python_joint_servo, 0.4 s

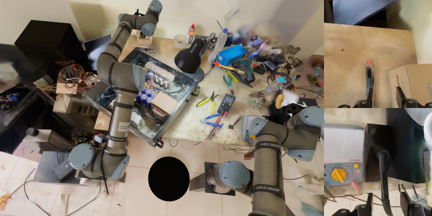R joints -108 -56 -138 -61 77 -21, 233 -625 190, 17 -29 -94, 0 -96 29, 42. L joints -97 -150 -31 -75 115 -95, 906 227 148, 26 40 -88, 96 -3 26, 36. Camera -131 -17 1011, 47 3 -88, 11 -99 2
right.servo_j([-1.880, -0.978, -2.415, -1.065, 1.349, -0.365])
right.gripper.move(0.042)
left.servo_j([-1.684, -2.622, -0.549, -1.309, 2.004, -1.659])
left.gripper.move(0.036)

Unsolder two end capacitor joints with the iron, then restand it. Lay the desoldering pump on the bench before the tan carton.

right.servo_j([-1.878, -0.969, -2.408, -1.078, 1.348, -0.362])
left.servo_j([-1.685, -2.612, -0.515, -1.342, 2.004, -1.661])
